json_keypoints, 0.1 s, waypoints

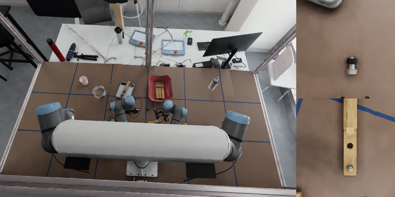R 370 -177 75, 0 0 -100, 94 33 0, 41. L 396 123 69, 0 0 -100, 12 -99 0, 34. Camera -155 -25 1609, 42 0 -91, 4 -100 2
{"right": {"points": [370.3, -176.6, 194.8, 341.3, -186.9, 74.9, 398.8, -166.7, 74.7]}, "left": {"points": [395.7, 123.4, 189.3, 399.1, 95.9, 69.4, 392.8, 149.8, 69.2]}}

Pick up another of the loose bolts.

{"right": {"points": [370.1, -176.0, 195.7, 341.9, -187.0, 75.7, 398.7, -166.4, 75.7]}, "left": {"points": [423.8, 127.3, 165.4, 427.1, 100.5, 45.5, 420.6, 154.1, 45.4]}}
